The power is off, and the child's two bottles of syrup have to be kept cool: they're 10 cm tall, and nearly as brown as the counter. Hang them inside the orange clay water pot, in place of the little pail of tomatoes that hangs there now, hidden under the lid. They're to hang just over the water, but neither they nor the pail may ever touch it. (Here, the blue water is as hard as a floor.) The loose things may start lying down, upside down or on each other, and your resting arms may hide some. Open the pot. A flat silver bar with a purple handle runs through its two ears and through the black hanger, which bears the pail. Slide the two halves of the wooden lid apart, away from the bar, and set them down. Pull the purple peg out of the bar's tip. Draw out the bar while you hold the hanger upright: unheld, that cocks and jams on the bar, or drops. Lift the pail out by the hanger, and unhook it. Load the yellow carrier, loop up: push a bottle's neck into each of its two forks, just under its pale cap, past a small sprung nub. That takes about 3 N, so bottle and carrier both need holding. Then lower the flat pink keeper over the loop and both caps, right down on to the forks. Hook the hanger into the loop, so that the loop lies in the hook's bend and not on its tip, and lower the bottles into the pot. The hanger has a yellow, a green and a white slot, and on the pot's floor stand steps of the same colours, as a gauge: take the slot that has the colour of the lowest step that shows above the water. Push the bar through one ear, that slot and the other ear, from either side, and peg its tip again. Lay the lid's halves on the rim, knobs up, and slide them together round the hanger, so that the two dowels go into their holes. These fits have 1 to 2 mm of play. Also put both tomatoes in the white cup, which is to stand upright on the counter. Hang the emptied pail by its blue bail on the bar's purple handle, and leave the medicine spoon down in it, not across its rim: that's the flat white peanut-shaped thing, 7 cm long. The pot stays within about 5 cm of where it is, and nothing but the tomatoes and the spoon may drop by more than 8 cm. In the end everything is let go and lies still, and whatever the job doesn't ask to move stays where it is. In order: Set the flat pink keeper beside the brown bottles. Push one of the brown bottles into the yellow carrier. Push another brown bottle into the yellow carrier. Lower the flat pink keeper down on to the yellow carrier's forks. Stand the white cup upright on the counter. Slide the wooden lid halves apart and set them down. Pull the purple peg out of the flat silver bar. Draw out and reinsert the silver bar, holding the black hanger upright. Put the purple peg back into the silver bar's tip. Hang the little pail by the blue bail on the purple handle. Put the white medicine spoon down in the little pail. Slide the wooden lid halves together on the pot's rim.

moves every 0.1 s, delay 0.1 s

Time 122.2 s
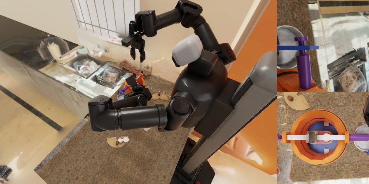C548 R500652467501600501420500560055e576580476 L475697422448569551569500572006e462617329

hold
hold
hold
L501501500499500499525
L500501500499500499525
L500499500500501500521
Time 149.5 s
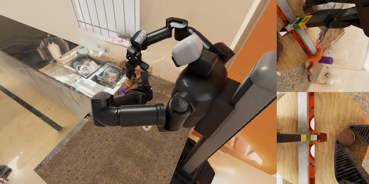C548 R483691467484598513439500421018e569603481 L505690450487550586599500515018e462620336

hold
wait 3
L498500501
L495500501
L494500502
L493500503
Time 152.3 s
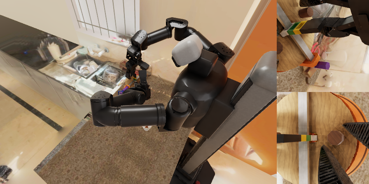C548 R483689467484598513439501421033e568603480 L502688452487550586599500515033e463618334

R493463497 L500474468
R481454489 L499471463
R473453482 L497471462
R472457479 L497479472
R474462482e478497478 L498486482
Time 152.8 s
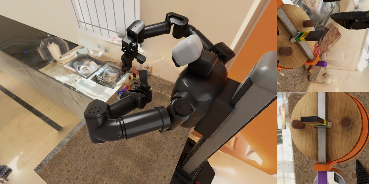C548 R476670461485598513439501421033e564596475 L502676436487550586599500514033e465613315

R482474488e484502485 L499495491
R488485489 L500499497
R495495496 L500502499
R498499498 L500502499
L500502499
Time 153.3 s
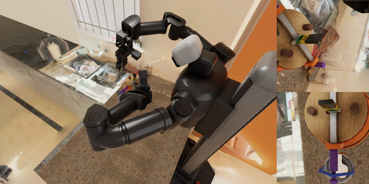C548 R470661457484598514439501421033e557595468 L501673433487550586599500515033e466612309

hold
hold
hold
hold
hold
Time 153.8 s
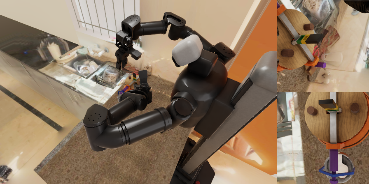C548 R470661457484598513439501421033e557595468 L501673433487550586599500515033e466612309

hold
hold
hold
hold
hold
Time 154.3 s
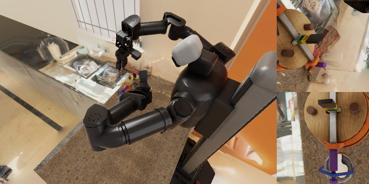C548 R470661457484598513439501421033e557595468 L501673433487550586599500515033e466612309

hold
hold
hold
hold
hold
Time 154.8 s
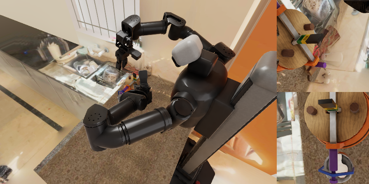C548 R470661457484598513439501421033e557595468 L501673433487550586599500515033e466612309

done
